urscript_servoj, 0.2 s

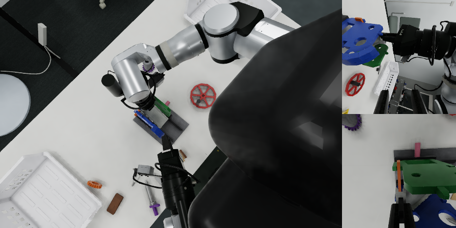R joints -90 -23 76 -66 -74 75 66, 389 12 178, 1 -1 -100, -100 -2 -1, 8. L joints 30 33 -32 -141 -7 5 -13, 202 67 289, 78 -56 -28, 30 -5 95, 33. Camera 170 86 932, 13 -14 -98, -75 -66 0
servoj([-1.5758, -0.4076, 1.3196, -1.1565, -1.2850, 1.3161, 1.1532]) # right
rq_move(233) # right
servoj([0.5279, 0.5785, -0.5523, -2.4586, -0.1256, 0.0938, -0.2314]) # left
rq_move(163) # left

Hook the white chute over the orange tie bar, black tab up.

servoj([-1.5718, -0.3978, 1.3218, -1.1355, -1.2843, 1.3089, 1.1409]) # right
rq_move(255) # right
